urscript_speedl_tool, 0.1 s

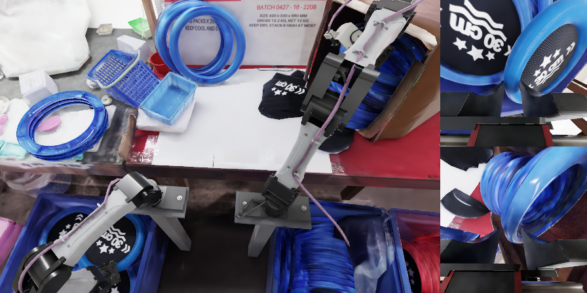R 438 525 597, 20 88 44, 62 -46 63, 51. L -466 1107 116, -40 88 26, -34 -40 85, 36. Camera 762, -2 84 54, 100 3 0

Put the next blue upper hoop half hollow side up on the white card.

speedl(in_tool([0.000, 0.000, 0.000, 0.00, 0.00, 0.00]), a=5) # right
rq_move(108) # right
speedl(in_tool([-0.013, -0.001, 0.017, 0.00, 0.00, 0.00]), a=5) # left
rq_move(255) # left
